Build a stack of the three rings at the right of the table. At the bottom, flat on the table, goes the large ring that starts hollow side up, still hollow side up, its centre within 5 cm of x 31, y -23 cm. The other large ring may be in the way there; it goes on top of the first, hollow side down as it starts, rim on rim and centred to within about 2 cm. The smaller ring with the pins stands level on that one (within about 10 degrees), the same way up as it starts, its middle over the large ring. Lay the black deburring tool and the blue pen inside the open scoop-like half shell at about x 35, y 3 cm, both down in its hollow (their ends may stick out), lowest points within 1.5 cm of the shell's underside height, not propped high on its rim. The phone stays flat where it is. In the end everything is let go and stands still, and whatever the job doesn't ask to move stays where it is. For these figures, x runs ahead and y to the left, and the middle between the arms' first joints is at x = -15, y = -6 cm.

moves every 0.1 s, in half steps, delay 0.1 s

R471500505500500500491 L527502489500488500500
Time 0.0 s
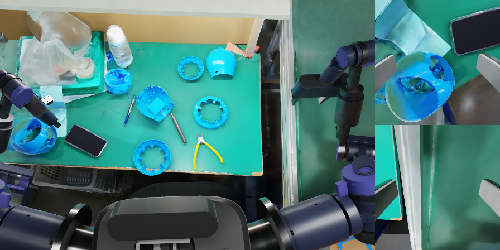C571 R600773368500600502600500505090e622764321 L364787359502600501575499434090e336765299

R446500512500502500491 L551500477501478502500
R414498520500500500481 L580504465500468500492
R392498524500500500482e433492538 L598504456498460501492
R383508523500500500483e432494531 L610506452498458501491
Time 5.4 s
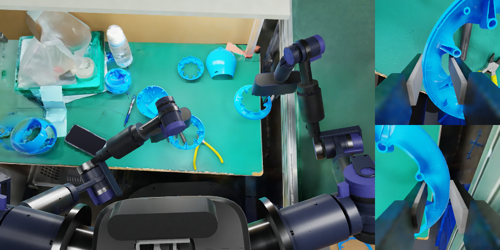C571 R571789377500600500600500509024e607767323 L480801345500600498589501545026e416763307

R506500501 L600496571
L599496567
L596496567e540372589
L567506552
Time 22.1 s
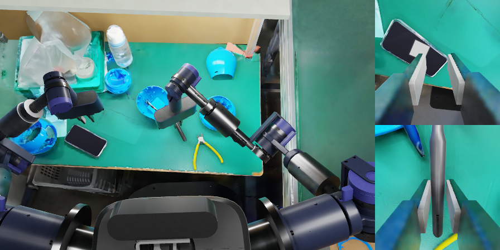C571 R482808360499600501587500549016e555759321 L402784355501600499598500521024e338751320

R465430546507470505490
R443460573507468505490
R437484578507472505490
R440502576507476505490
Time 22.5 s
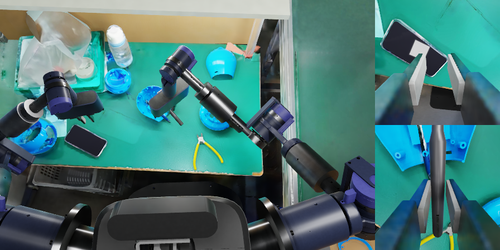C571 R473795374494600505572500569016e550749330 L402784355501600499598500521024e338751320

R460518552505486503490
R480532526503492500490
R490520510
R498504501
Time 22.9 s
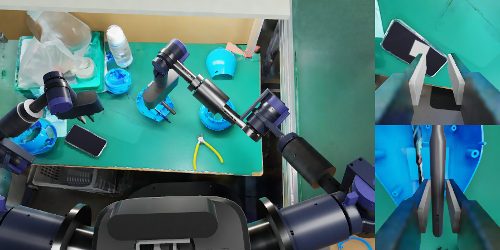C571 R467800381493599507567500575016e546743333 L402784355501600499598500521024e338751320

hold
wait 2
R494520502
R488538504
R491536502
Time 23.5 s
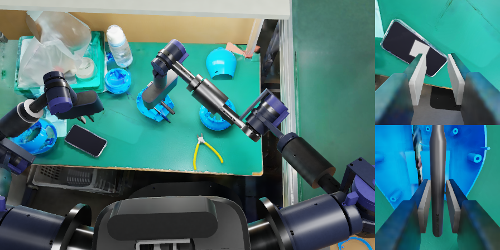C571 R466802382492599507566500575016e545743332 L402784355501600499598500521024e338751320

R496532501
R498526501
R500520500
R500512500500500500514
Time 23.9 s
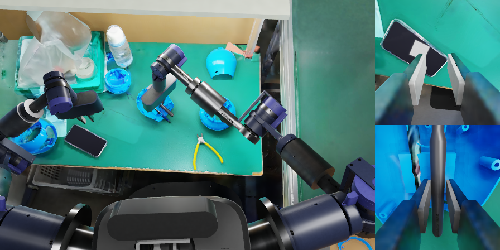C571 R465809382492599507566500575016e545744331 L402784355501600499598500521024e338751320

R500504500500500500511
hold
hold
hold
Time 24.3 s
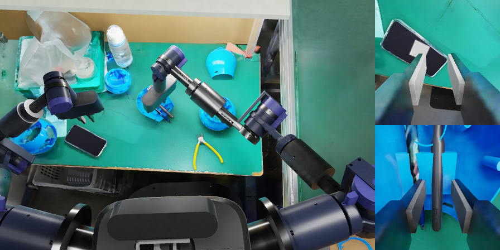C571 R465810382492599507566500575028e545744331 L402784355501600499598500521024e338751320

hold
R500478500
R500456500
R505432496
R511414491
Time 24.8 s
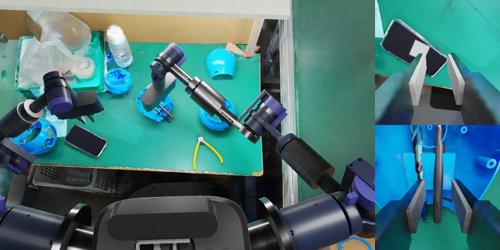C571 R465804381492599507566500575028e545743332 L402784355501600499598500521024e338751320

R529424475
R541440462
R538460467
R529474475e511520489
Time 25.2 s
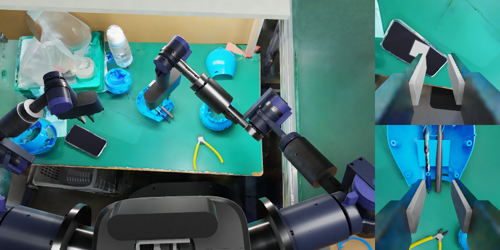C571 R471787375492599508566499575028e548744333 L402784355501600499598500521024e338751320

R516490488e501514489
R503500498
hold
hold
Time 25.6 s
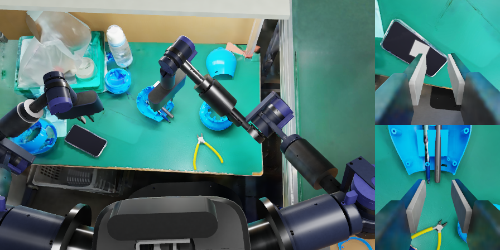C571 R474786374492599507566500575028e549746332 L402784355501600499598500521024e338751320

hold
hold
hold
hold
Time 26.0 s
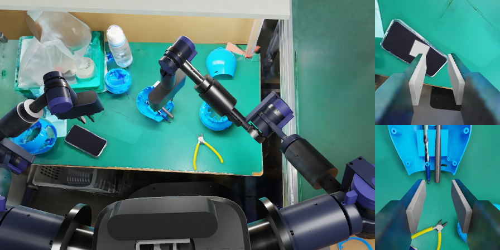C571 R474786374492599507566500575028e549746332 L402784355501600499598500521024e338751320

hold
hold
hold
hold
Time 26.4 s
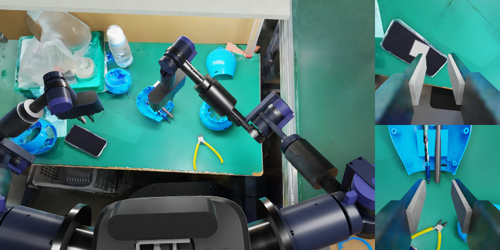C571 R474786374492599507566500575028e549746332 L402784355501600499598500521024e338751320

hold
hold
hold
hold
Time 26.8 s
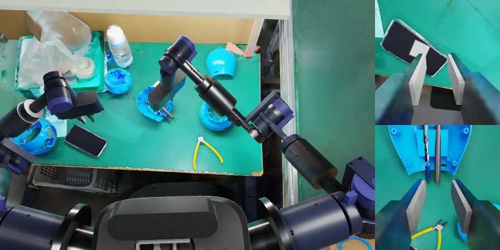C571 R474786374492599507566500575028e549746332 L402784355501600499598500521024e338751320

done
